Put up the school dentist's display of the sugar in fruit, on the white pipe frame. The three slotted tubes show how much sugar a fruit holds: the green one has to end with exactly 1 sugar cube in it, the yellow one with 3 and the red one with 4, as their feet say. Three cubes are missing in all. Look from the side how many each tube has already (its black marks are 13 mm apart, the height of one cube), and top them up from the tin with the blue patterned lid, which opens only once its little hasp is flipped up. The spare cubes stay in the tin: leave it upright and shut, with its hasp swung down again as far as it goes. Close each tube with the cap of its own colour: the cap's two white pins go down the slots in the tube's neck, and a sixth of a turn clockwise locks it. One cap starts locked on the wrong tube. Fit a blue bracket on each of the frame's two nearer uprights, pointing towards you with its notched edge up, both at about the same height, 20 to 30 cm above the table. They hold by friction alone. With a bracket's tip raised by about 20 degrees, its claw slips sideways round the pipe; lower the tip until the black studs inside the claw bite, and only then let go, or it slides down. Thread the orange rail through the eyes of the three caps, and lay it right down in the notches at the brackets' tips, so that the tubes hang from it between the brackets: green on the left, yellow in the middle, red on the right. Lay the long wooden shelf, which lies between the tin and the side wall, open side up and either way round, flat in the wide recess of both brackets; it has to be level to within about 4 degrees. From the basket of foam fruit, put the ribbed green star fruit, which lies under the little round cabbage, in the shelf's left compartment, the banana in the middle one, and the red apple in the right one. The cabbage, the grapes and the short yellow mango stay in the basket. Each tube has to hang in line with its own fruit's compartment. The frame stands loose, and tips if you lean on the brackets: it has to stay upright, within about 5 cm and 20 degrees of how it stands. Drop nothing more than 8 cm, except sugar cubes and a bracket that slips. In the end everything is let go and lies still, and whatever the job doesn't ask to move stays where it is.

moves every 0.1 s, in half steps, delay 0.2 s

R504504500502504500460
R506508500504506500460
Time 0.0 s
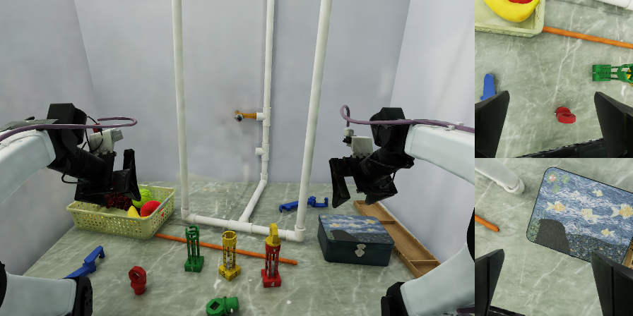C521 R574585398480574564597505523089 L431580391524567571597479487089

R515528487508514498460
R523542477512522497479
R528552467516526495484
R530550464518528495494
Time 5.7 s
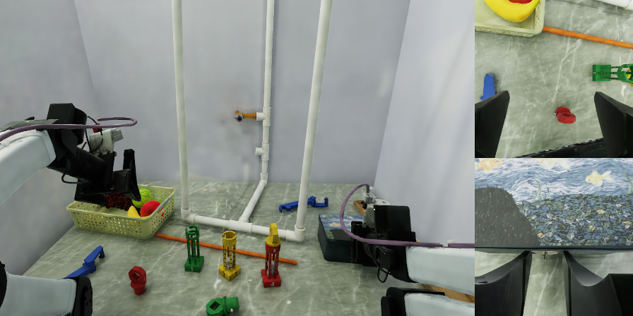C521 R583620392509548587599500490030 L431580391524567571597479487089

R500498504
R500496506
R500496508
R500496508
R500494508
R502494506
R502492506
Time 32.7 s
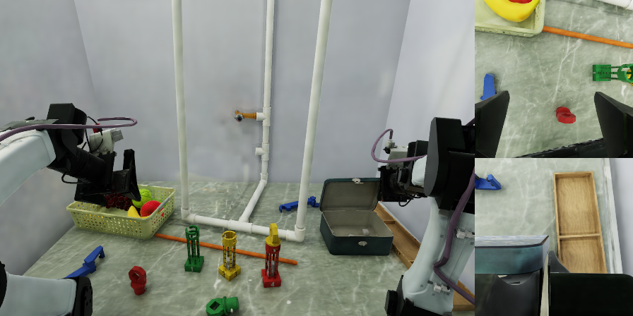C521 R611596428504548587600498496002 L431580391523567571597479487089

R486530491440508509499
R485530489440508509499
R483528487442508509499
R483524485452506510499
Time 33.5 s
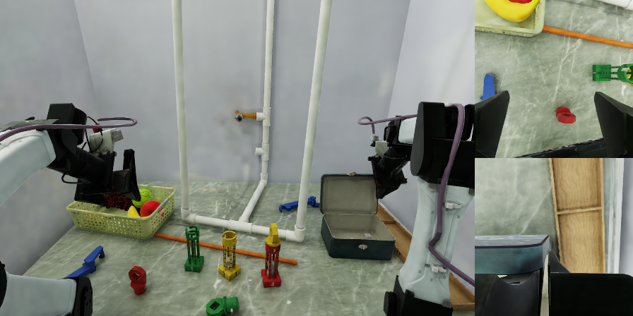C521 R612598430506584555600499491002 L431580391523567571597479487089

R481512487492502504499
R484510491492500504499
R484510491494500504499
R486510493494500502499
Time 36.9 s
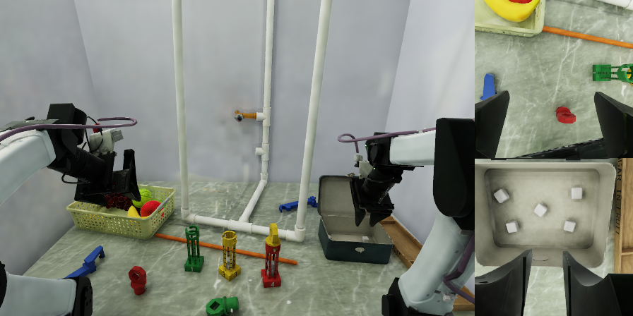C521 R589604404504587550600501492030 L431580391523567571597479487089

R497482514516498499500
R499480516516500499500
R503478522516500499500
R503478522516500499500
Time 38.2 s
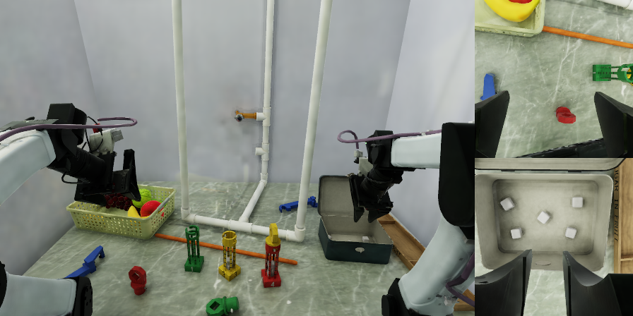C521 R588602405504582557600500493030 L431580391523567571597479487089

hold
R498504498498490500500
R496506500498480498500
R494508500496466498500
R494512502494454496500
R496514502492448496500
R496514504492446496500
R496508504494444496500
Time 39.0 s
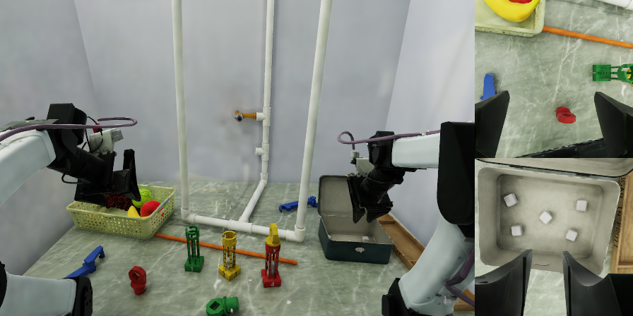C521 R587603405498583556600500505030 L431580391523567571597479487089

R496502506496444496500
R496500506496442498500
R494502504494442498500
R494504502494442498500
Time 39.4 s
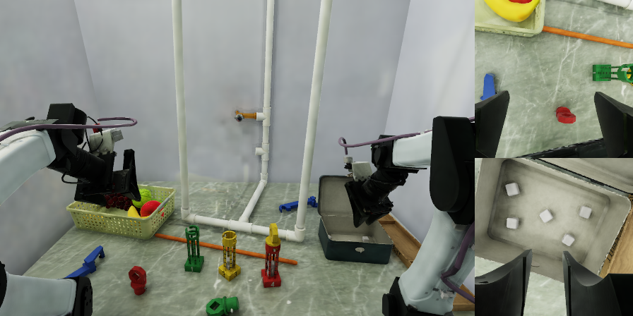C521 R588606406487585551596498527030 L431580391523567571597479487089

R492506500494442498500
R494506498494442500500
R494504498492444500500
R494504498492446502500
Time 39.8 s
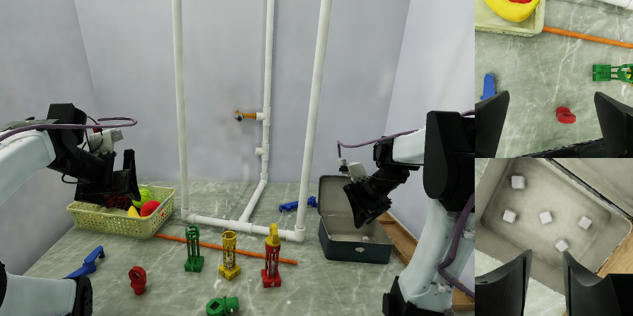C521 R588607407477587543585497552030 L431580391523567571597479487089

R492504498492448502500
R494502498494460504500
R494502498494470504500
R494498496496482506500
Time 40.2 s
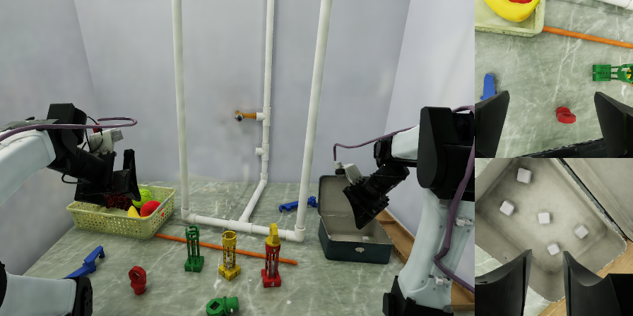C521 R589608408470588536573497568030 L431580391523567571597479487089

R492496494496488506500
R492496494496492506500
R492496494496492506500
R492496494496494506500
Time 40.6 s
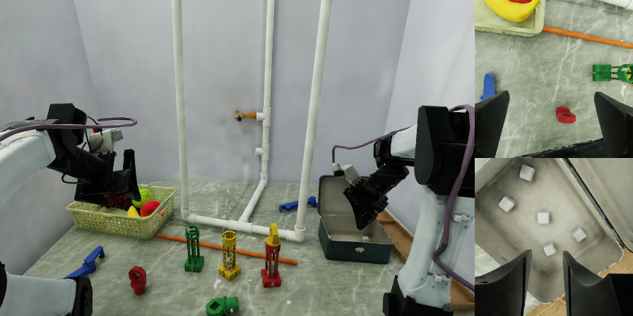C521 R589609409469589533568497573030 L431580391523567571597479487089

R494496496496496506500
R496498494496498506500
R496500496
hold
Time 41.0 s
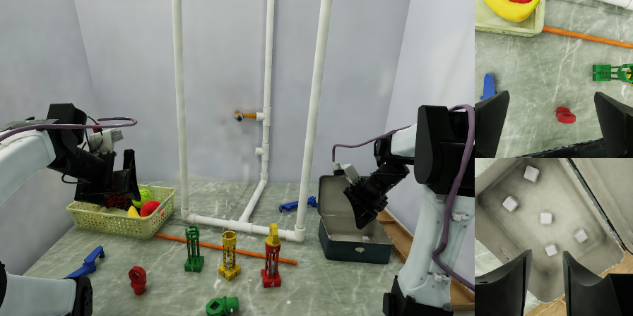C521 R588608408466589531566499575030 L431580391523567571597479487089

hold
hold
hold
hold
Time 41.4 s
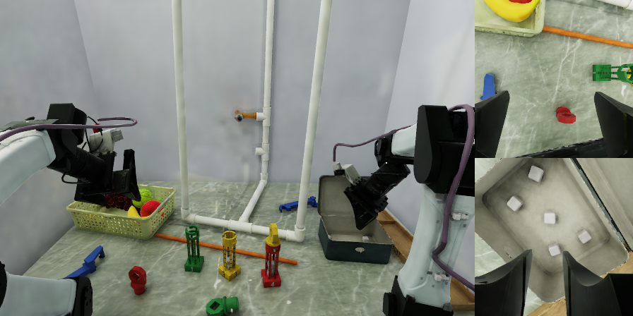C521 R588608408464588530566501575030 L431580391523567571597479487089

R498508504
R496518504
R492542508
R489560513
R490560506
R486558509
R489548511
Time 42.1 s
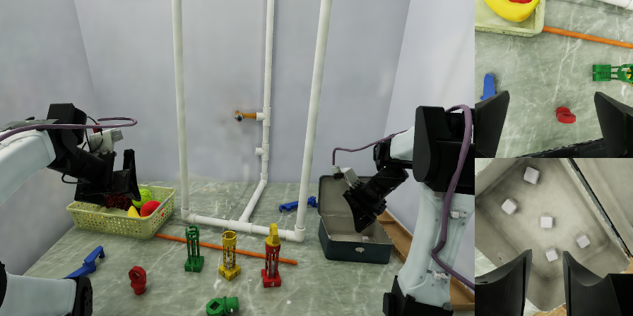C521 R588613409464588530566501575030 L431580391523567571597479487089

R489546511
R490542506
R492538504
R494532504
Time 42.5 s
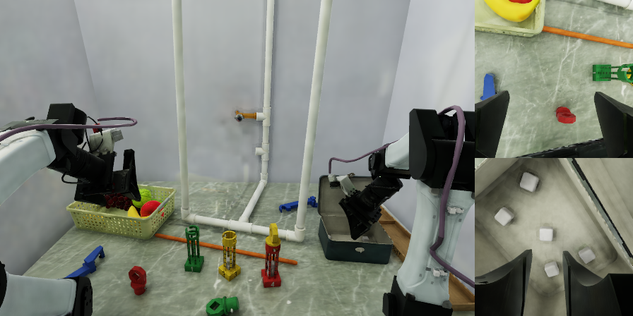C521 R586620410464588530565501576030 L431580391523567571597479487089

R492532500
R492532500
R492526496
R494526496
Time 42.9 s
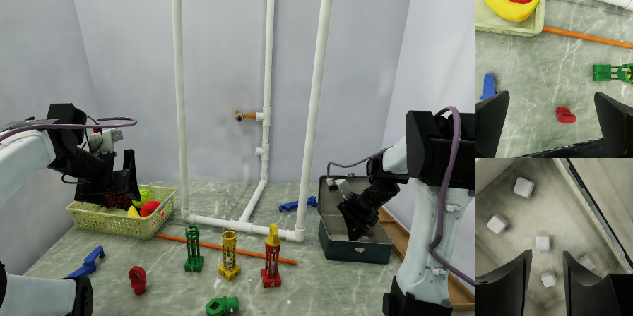C521 R586622411464588531565500576030 L431580391523567571597479487089

R494528496
R494526494
R494522492
R494516492
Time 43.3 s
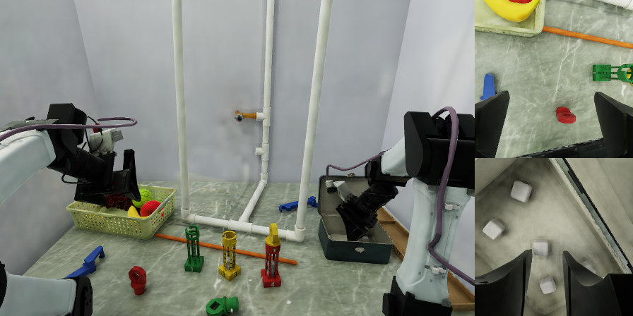C521 R586625412464588532566500576030 L431580391523567571597479487089

R496514492
R496514492
R496514490
R496512492
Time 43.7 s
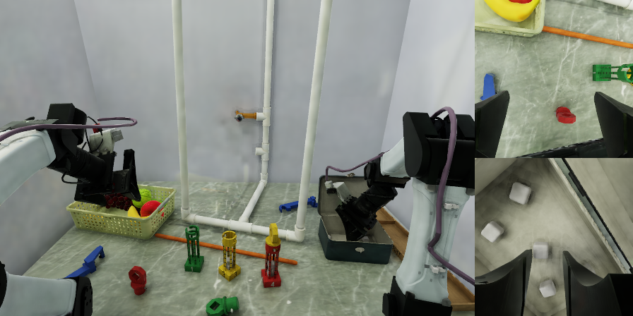C521 R585625412464588532566500575030 L431580391523567571597479487089

R500508496
R504504500
R506502500
R504502498
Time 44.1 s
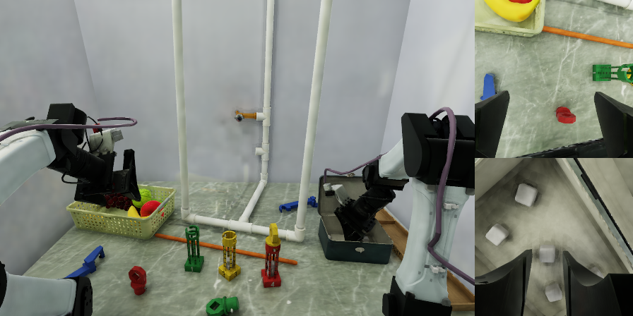C521 R584627411464588531566501575030 L431580391523567571597479487089

hold
hold
hold
hold
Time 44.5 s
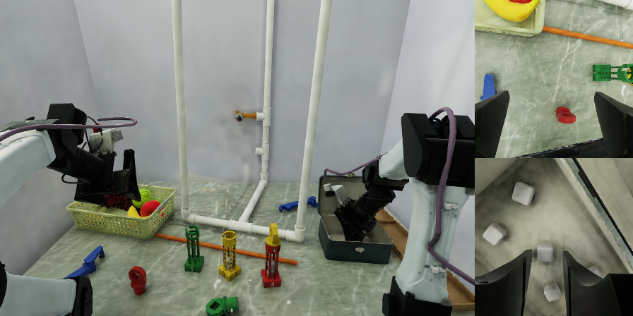C521 R585627411465588531566500575030 L431580391523567571597479487089

R500500500500500500470
R500500500500500500470
R500500500500500500482
R500500500500500500486
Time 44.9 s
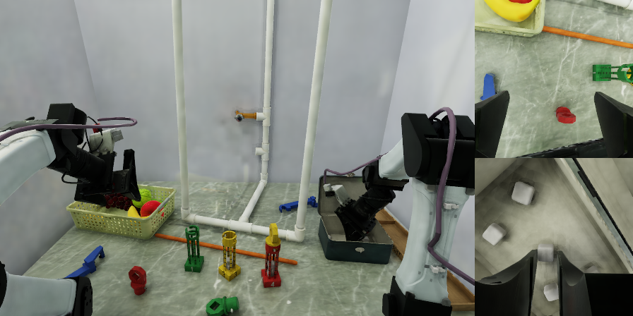C521 R585627411465588531566500575015 L431580391523567571597479487089

R500500500500500500486
R500500500500500500486
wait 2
R500500498
R500500496
R500492490496498500490
R497486484494498500490
R499458476492498502490
R500430468490498502490
R507394472494498502490
R509364486
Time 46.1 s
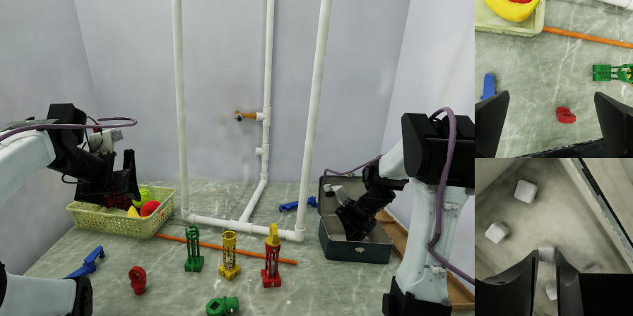C521 R584626409464589528566503575015 L431580391523567571597479487089

R512360491512498499490
R509370486514498499490
R486402459520498503490
R465422440526500505490
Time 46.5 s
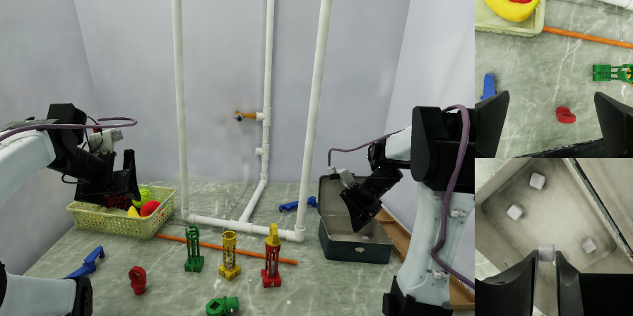C521 R586608408465589530567501574015 L431580391523567571597479487089

R461444444524500505490
R447456449520500509490
R436462461517500511490
R422472454515498513490
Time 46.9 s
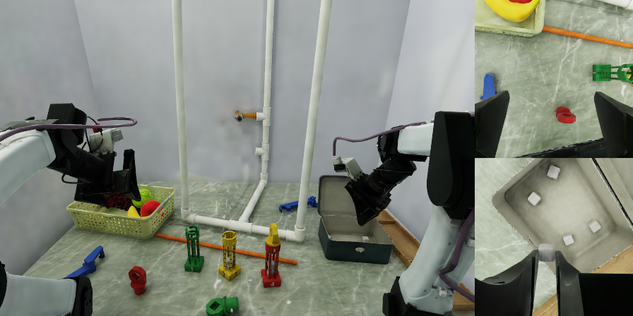C521 R583599399467585541568491573015 L431580391523567571597479487089

R436472465513500511490
R435464477513502511490
R429462487509502512490
R417464482506500510490
